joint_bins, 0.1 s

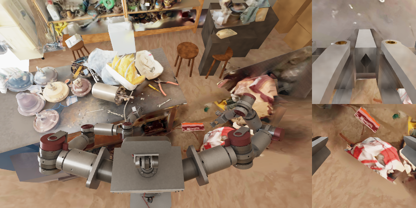R joints 136 -26 -87 -123 85 131 13, 310 -474 137, 29 -2 -96, 62 -76 21, 82. L joints 43 93 -11 -84 -1 86 -116, 466 72 22, 68 -16 -71, 18 -91 38, 0. Camera -152 -17 1213, 48 -3 -87, -3 -100 2

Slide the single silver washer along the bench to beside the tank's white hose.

128 128 128 128 128 128 128 252 128 128 128 128 128 128 128 0
